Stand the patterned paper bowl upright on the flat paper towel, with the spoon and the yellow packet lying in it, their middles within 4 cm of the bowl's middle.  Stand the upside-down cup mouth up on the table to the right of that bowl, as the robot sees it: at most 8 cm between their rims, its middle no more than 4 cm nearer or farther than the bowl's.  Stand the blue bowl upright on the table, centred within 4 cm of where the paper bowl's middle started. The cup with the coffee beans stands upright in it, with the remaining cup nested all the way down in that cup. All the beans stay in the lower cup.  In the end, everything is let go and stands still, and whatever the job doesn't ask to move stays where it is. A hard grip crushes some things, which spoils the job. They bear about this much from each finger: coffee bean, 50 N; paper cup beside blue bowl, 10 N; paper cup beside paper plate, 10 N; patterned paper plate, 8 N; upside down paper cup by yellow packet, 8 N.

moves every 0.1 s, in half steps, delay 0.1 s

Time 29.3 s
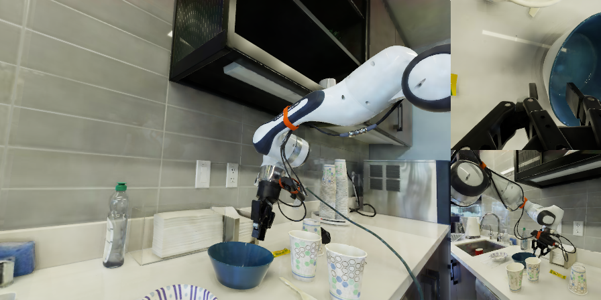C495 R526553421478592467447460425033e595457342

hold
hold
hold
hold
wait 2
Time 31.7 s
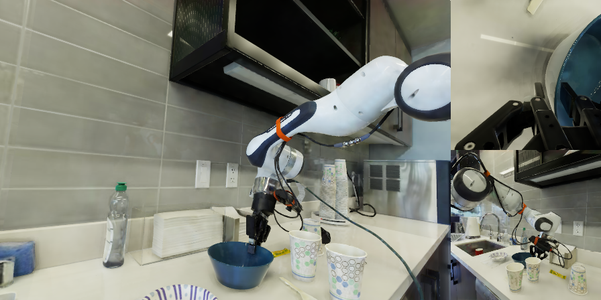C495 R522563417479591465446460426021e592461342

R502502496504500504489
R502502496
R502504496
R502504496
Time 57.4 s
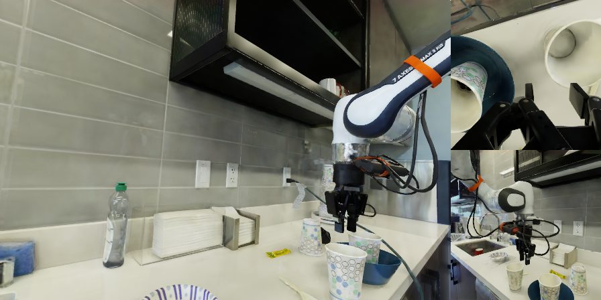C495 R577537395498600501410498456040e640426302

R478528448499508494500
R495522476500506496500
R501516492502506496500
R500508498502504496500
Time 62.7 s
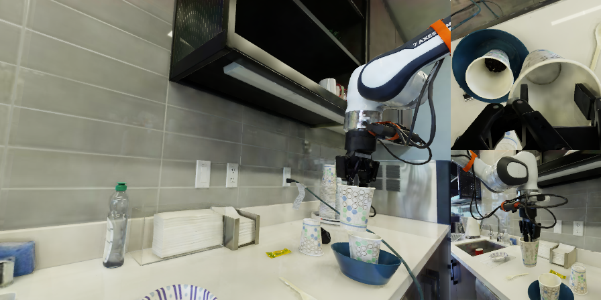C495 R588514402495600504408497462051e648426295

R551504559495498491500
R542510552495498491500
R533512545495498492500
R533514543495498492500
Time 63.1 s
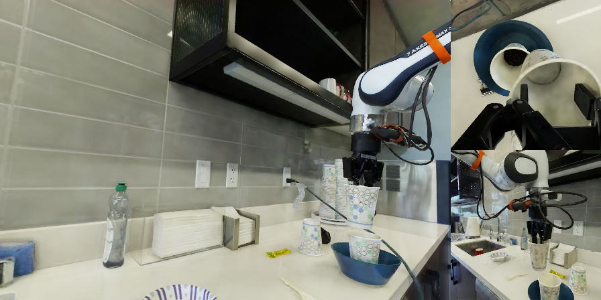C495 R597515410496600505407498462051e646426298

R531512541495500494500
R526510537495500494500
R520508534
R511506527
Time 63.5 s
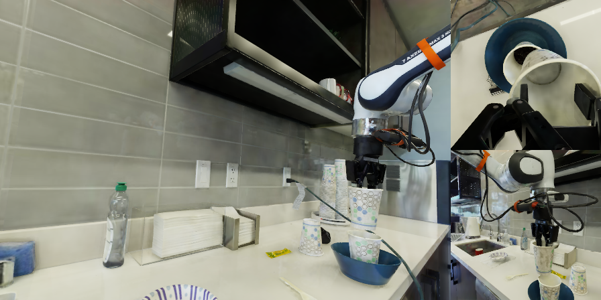C495 R601516413497600504407499463051e645426300

R509506525
R509506527
R511506529
R513506529
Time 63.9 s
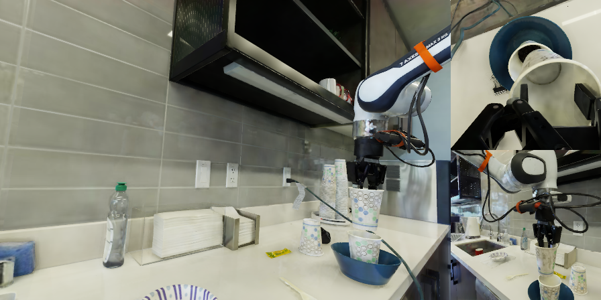C495 R603517415498600504407499463051e644426301

R509506525
R504504522
R500504520
R500502518
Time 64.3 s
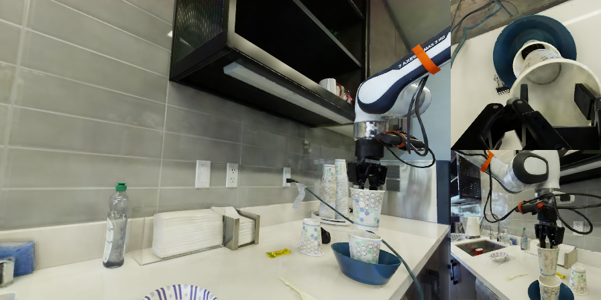C495 R604517416498600503407499463051e643426302

R500502518
R500502516
R500502516
R500504516
R500504516
R500504516
R500504516
R500502516
R500502516
R501502510
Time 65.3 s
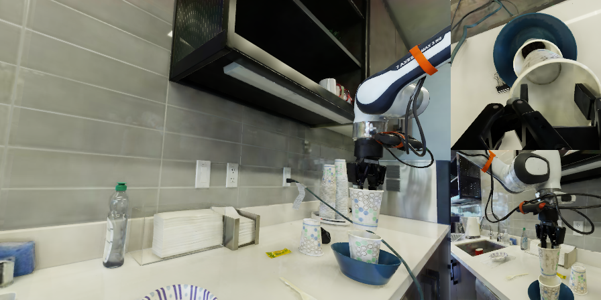C495 R604517418498600503407499462051e643426303

R501502506
hold
hold
hold
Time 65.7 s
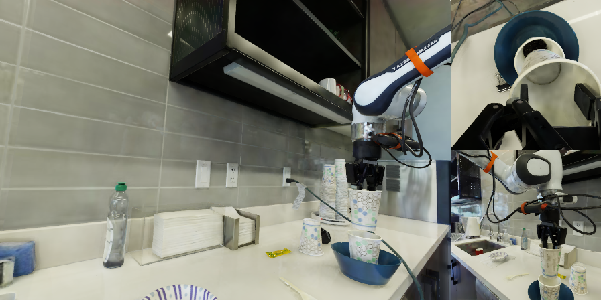C495 R604518419498600503407500462051e641426304

hold
R502506500
R502514500496500500500
R502528498
R502538498
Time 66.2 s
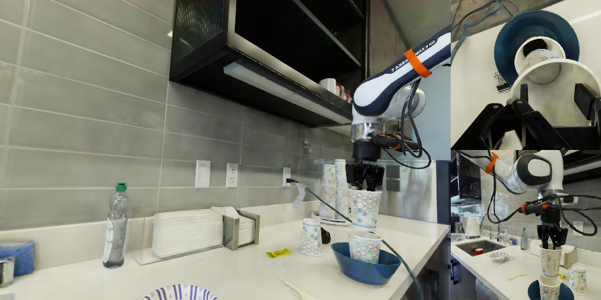C495 R604518419498600503407499462051e641426305

R502550500
R500560500
R500572500
R500578498
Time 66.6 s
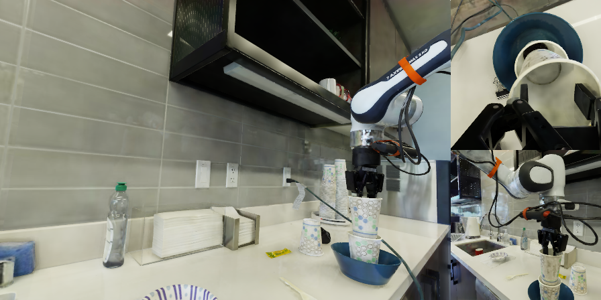C495 R605523419499600500407499462051e639427307

R500586498
R500588498
R500584498
R500576498
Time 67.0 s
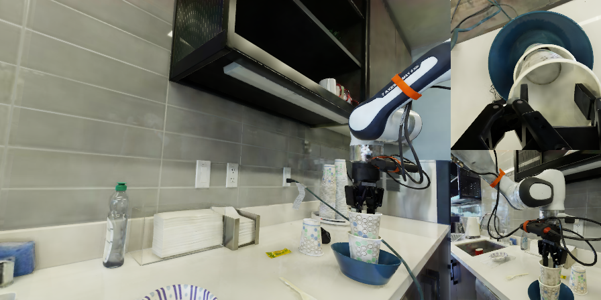C495 R605536419499600500407499462051e636427311

R500562498
R500550498
R500536498
R500530496
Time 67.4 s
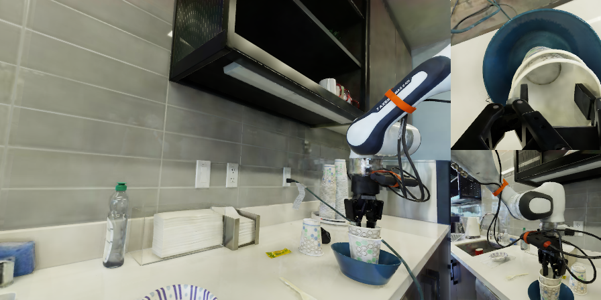C495 R605545419499600500407499462051e633428314

R500520496
R500514496
R501512494
R501512494
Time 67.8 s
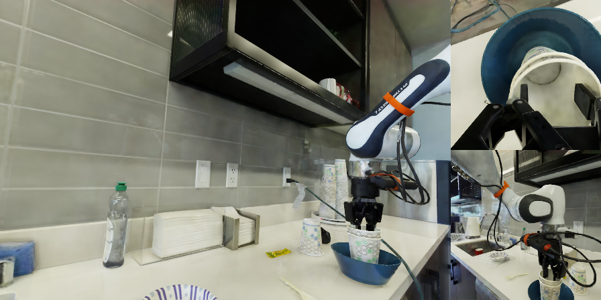C495 R604546419499600500407499462051e632428315

R501512494504498502490
R501512494504498502490
R501512494504500502491
R500510496
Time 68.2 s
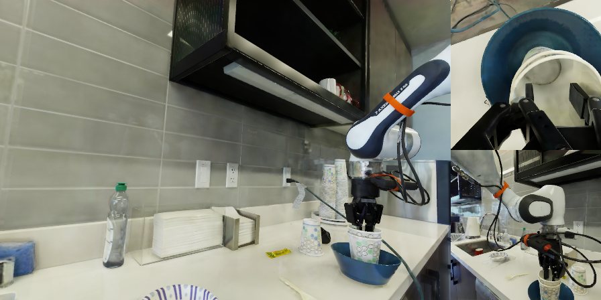C495 R605547419499600500408499462040e632428315

R500508496
R500500500500500500500
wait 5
R500484498
R500466498
R500444498500500500490
R500424496500500500490
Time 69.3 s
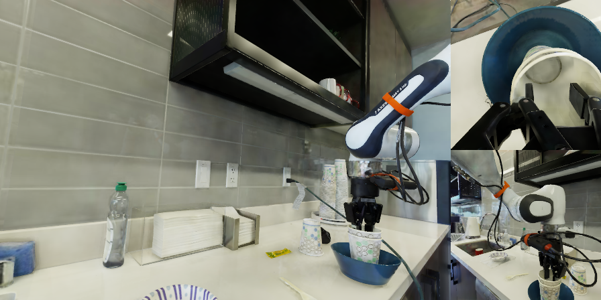C495 R604546420499600500408499462040e632428315

R478426482500500500491
R459434472
R412460452502504498500
R376480435502508496500
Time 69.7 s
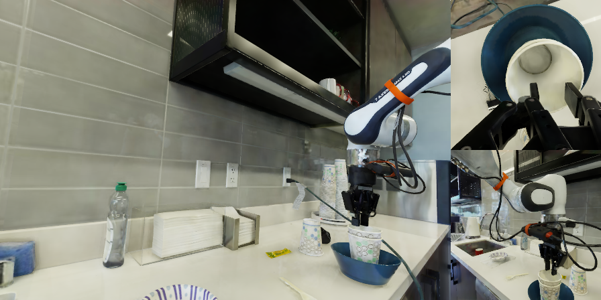C495 R601537420498600499408497461030e633428313

R350516422501508494500
R345544413501508494500
R351570412501510494500
R356586420504510496500
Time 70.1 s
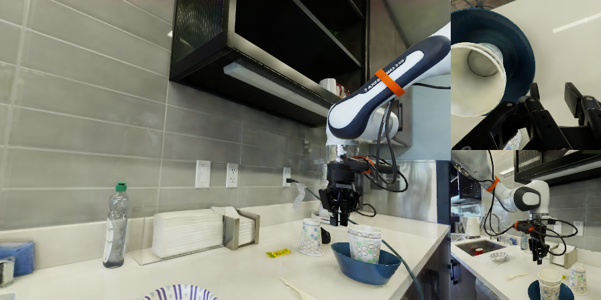C495 R579538409498600498407498463030e630428311

R359596425506510497500
R359600427506512499500
R376596435504512500500
R393590444504510500500
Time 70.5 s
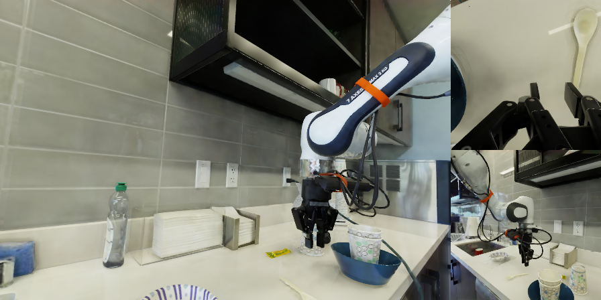C495 R560549399500600498406499465030e623429313

R428574466504508502500
R454556483504508502500
R475532495504506502500
R486514502504506502500
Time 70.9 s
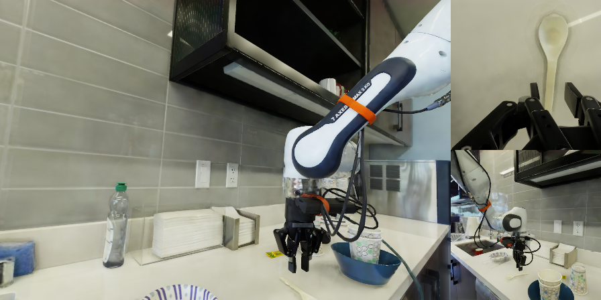C495 R547561391501600498406500467030e614433316

R488502501504506502500
R488496499504506504500
R488498499504506504500
R490498497504506502500
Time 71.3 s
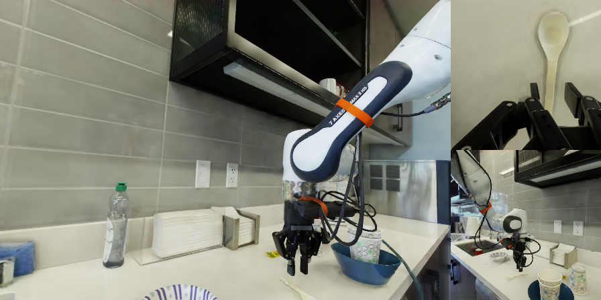C495 R547563392501600498406500467030e612433317

R490498497502504502500
R490498497
R492500497
R492500497
R491500495
R491500495
R491500495
R491500495
R491500495
R492500497
R494500497
R496500498
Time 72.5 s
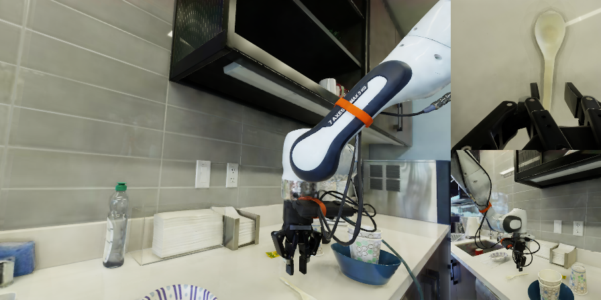C495 R546563392501600498405500468030e612433317

hold
hold
hold
hold
hold
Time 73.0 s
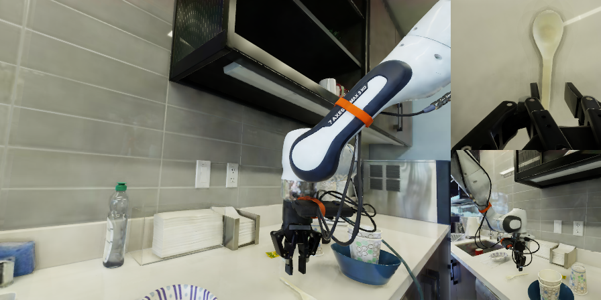C495 R546563392500600499405500469030e612433317

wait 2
R504502498
R504502500
R504512498502500500500
R504522498
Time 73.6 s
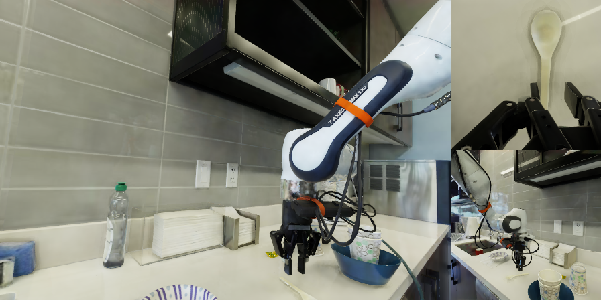C495 R545563392500600499405500469030e612433317

R504536498
R502544500502502500500
R502544500
R500542498
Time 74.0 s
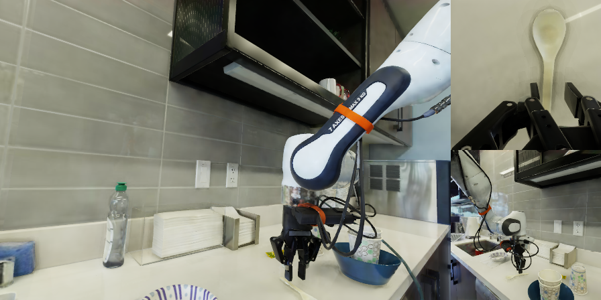C495 R546567392500600500405500469030e610434318

R498536498
R498530496
R498518498
R500510498
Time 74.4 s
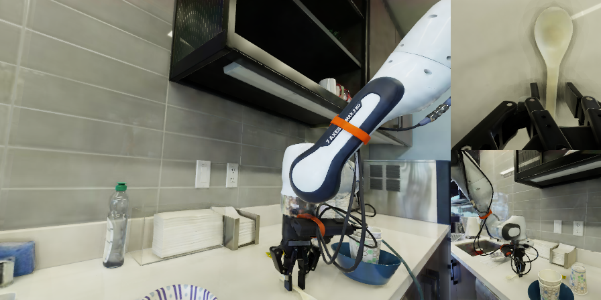C495 R546573392500600501405501470030e608436320

hold
R500500500
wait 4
R500498500
R500498500500498500470
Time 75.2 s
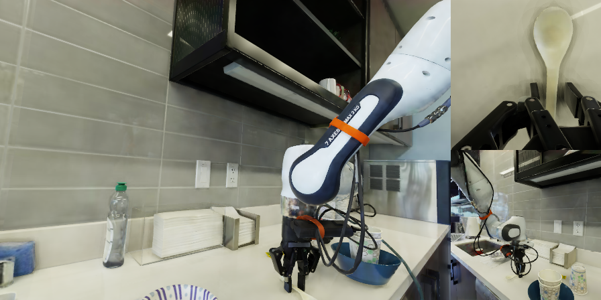C495 R545573392500600501404500471030e607436320

R502498500500498500470
R502498500500498500472
R504500500500498498482
R504500500500498498490
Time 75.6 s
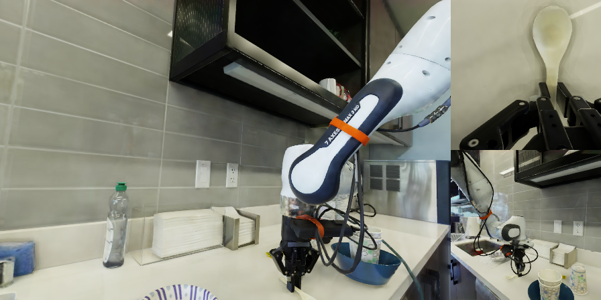C495 R545573392500600501404500471011e607436320

R504500500500498498490
R504500500500498498490
R504500500
R504500500
R504500500
R504500500
R504484500
R504468500502496500490
R493452495504490502490
R485436490507484505490
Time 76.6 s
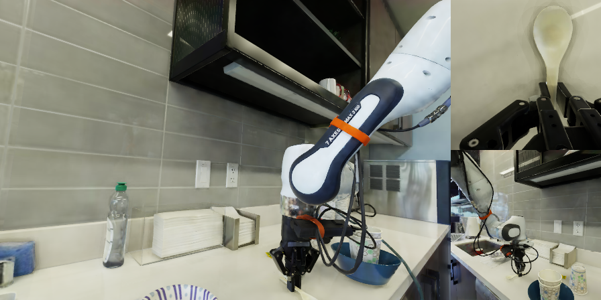C495 R545572392500600502405501469011e608436320

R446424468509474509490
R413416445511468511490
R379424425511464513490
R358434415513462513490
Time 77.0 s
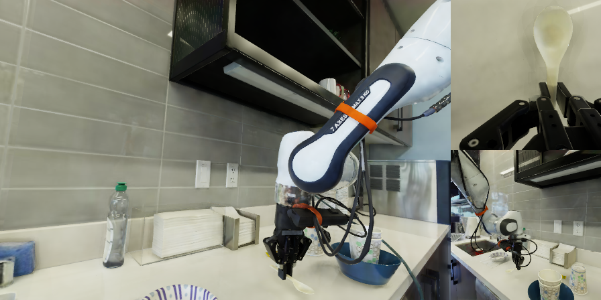C495 R537564389496600507409499458009e610434316

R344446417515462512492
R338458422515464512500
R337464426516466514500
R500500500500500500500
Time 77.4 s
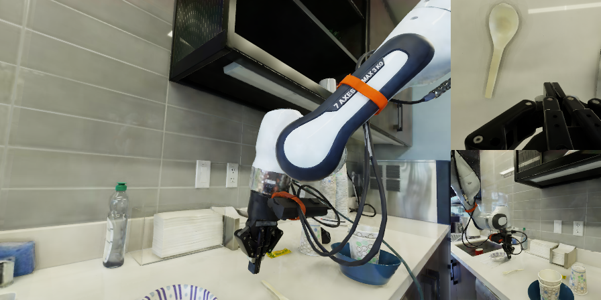C495 R514556374488599511420497440000e609433312

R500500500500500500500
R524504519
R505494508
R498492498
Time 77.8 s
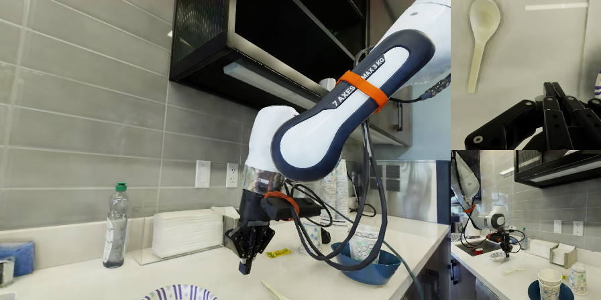C495 R512556373488598512421498439000e607433311

R498492498
R509496505498504500530
R519500512496510498530
R541506526491520495528
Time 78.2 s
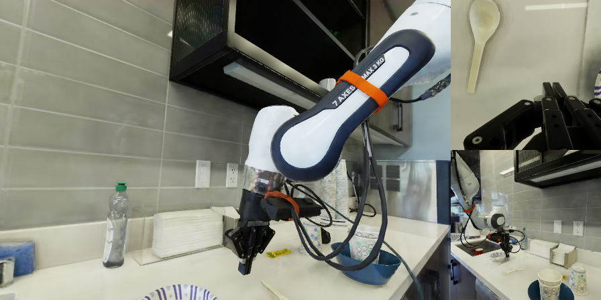C495 R512556373488599512421498439007e608433311

R560514535487528491519
R571518542485536490509
R573520544483538490500
R569522543483540490500
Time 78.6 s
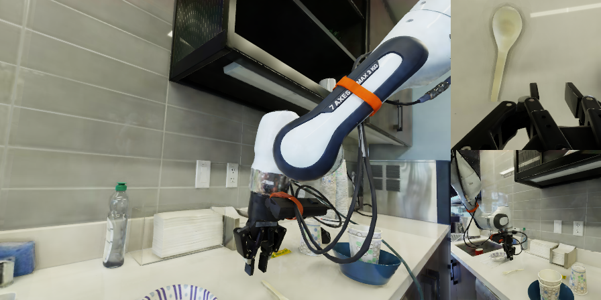C495 R520558378493599509415499448031e608433313

R565522541483540490500
R548520533485532492500
R533514526487526493500
R514508517492518497500
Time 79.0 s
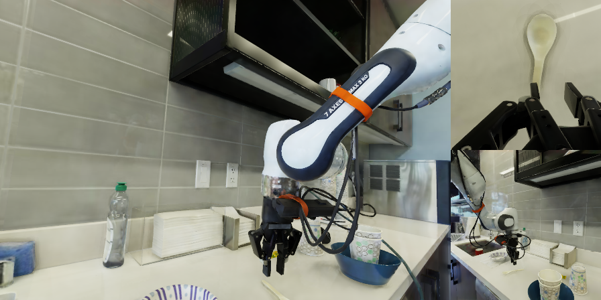C495 R531561384499600503408500462030e609434315

R501504508494514499500
R494502505496510500500
R494500503496508500500
R494500503496506500500
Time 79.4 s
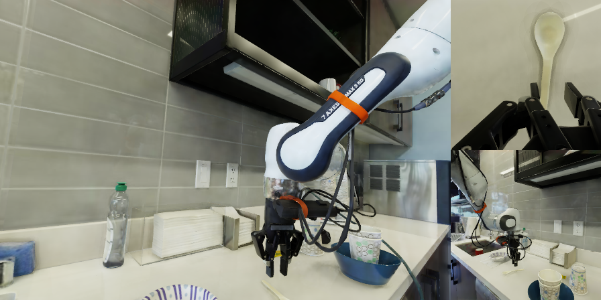C495 R532562385500600502406500465030e609434316

R494500503496506500500
R494500503496506500500
R494500503496506500500
R494500503496506500500
R494500503496506498500
R496500504
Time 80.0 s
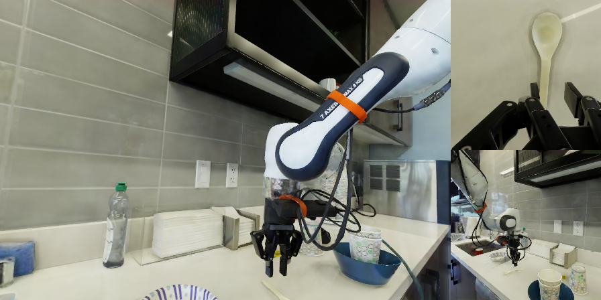C495 R532562385499600501406499467030e608434316

hold
hold
hold
hold
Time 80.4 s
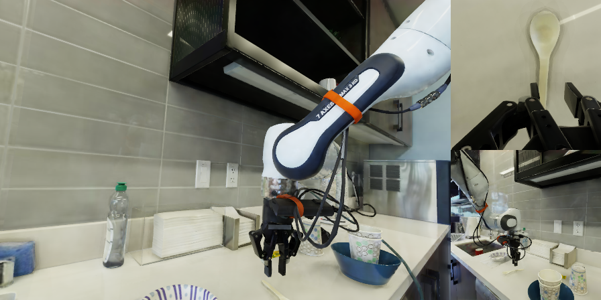C495 R531562385500600500405500468030e607435317

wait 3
R504504498
R506510499
R508516499
R508514499
R506516499
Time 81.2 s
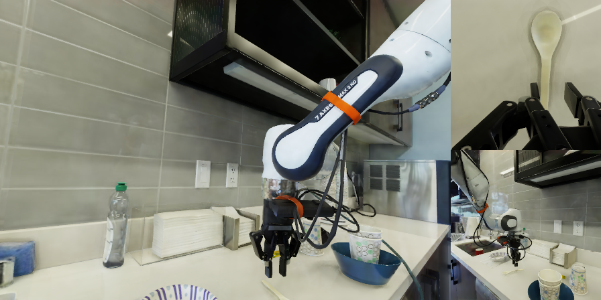C495 R532563386501600499405500469030e607435317

R504518498
R502518498
R500522500
R498524500
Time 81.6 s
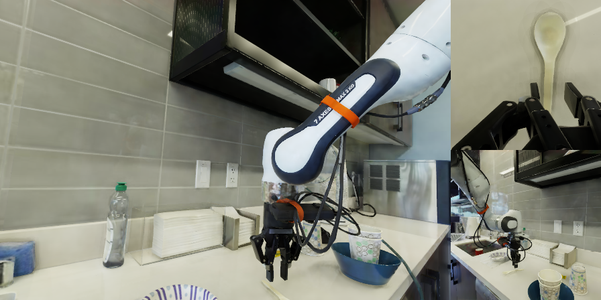C495 R533565385502600498405501469030e606436318

R498522502
R498522502505500506500
R496524502505500506500
R498522500505498506500
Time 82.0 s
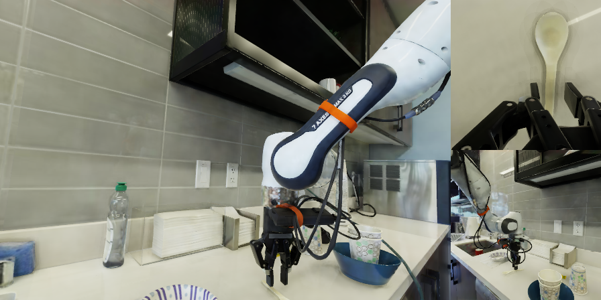C495 R533567385502600498405501469030e605437319

R500524500
R500524498
R500520498
R500518498
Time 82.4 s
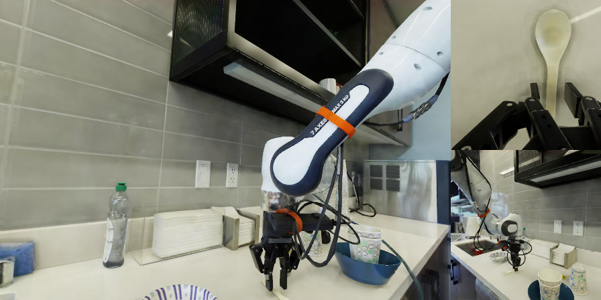C495 R533570386502600498405501470030e604438319

R500514498
R500514498
R500512498
R500512498
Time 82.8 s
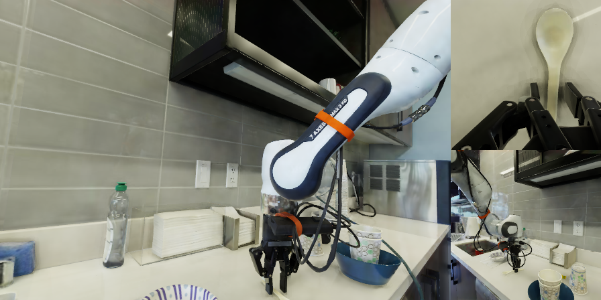C495 R533572386502600499405501470030e603438320

R500512498
R500512496
R500510496502498504500
R500510496502498504500
